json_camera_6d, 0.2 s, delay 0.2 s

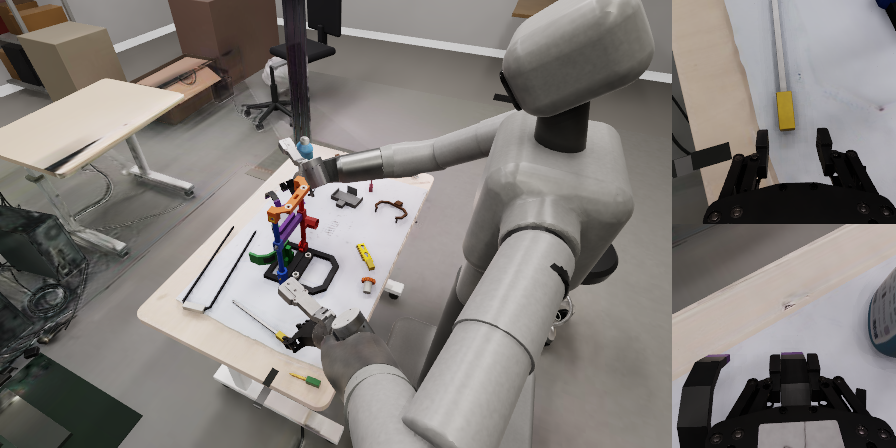R -167 -135 1248, -45 2 90, 82 -39 42, 20. L -97 256 854, -53 22 82, 66 -50 57, 37. Camera 844, 0 -72 -69
{"right": {"position": [-0.167, -0.135, 1.248], "rotation": [-0.360, -0.919, -0.162, 0.820, -0.395, 0.415], "gripper": 0.020}, "left": {"position": [-0.097, 0.256, 0.854], "rotation": [-0.534, -0.837, -0.121, 0.656, -0.500, 0.565], "gripper": 0.037}}

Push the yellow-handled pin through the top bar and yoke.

{"right": {"position": [-0.167, -0.135, 1.248], "rotation": [-0.361, -0.918, -0.162, 0.820, -0.395, 0.415], "gripper": 0.000}, "left": {"position": [-0.094, 0.269, 0.859], "rotation": [-0.569, -0.808, -0.153, 0.613, -0.541, 0.575], "gripper": 0.037}}
